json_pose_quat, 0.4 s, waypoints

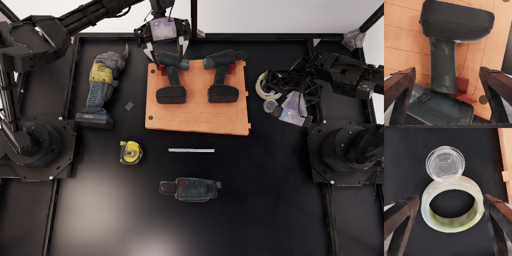R 151 -257 104, 7 8 -99, 26 96 10, 60. L 243 68 146, -49 -10 -87, -24 97 2, 60. Camera -147 -15 819, 27 2 -96, 2 -100 -1
{"right": {"position": [0.151, -0.257, 0.104], "rotation": [0.027, 0.133, 0.990, 0.046], "gripper": 0.060}, "left": {"position": [0.243, 0.068, 0.146], "rotation": [0.256, 0.117, -0.959, 0.022], "gripper": 0.060}}

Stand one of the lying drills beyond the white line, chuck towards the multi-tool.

{"left": {"position": [0.237, 0.066, 0.079], "rotation": [0.258, 0.114, -0.959, 0.020]}}
